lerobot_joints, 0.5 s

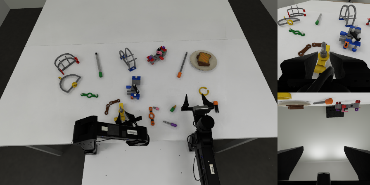R joints -3 1 1 3 -2 1, 239 -300 111, 100 2 7, -3 100 3, 88. L joints -86 100 60 -88 -63 48, 161 107 84, 88 32 -34, 34 -94 1, 28. Camera -170 9 908, 49 0 -87, -3 -100 -2
{"right_j1.pos": -2.5, "right_j2.pos": 1.0, "right_j3.pos": 1.1, "right_j4.pos": 3.3, "right_j5.pos": -2.3, "right_j6.pos": 0.6, "right_grip.pos": 100, "left_j1.pos": -85.7, "left_j2.pos": 99.6, "left_j3.pos": 59.7, "left_j4.pos": -88.3, "left_j5.pos": -63.1, "left_j6.pos": 48.4, "left_grip.pos": 31}

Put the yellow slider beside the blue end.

{"right_j1.pos": -2.5, "right_j2.pos": 1.0, "right_j3.pos": 1.1, "right_j4.pos": 3.3, "right_j5.pos": -2.3, "right_j6.pos": 0.6, "right_grip.pos": 100, "left_j1.pos": -82.0, "left_j2.pos": 97.8, "left_j3.pos": 57.0, "left_j4.pos": -81.4, "left_j5.pos": -65.2, "left_j6.pos": 55.5, "left_grip.pos": 31}
